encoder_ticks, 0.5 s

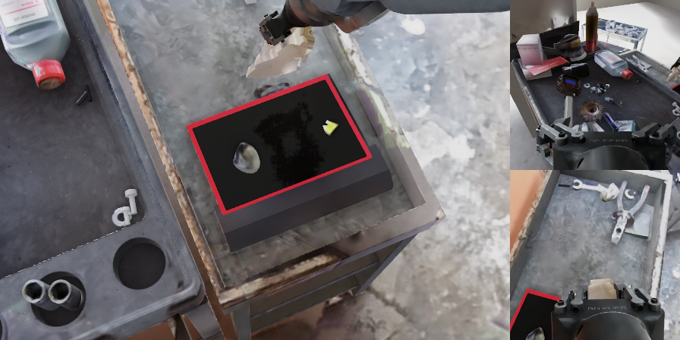R joints -141 -70 68 86 135 -23 16, 586 -103 -41, 33 16 -93, 45 -89 1, 39. L joints 143 -53 -112 -121 -53 35 52, 291 455 174, 73 -33 -59, -38 -92 5, 102. Camera 79 25 865, 31 -6 -95, -18 -98 0
448,1250,2821,3025,3580,1781,2234,39,3678,1441,773,666,1443,2442,2644,102

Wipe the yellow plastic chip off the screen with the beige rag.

484,1257,2796,3064,3553,1787,2196,0,3678,1441,773,666,1443,2442,2644,102
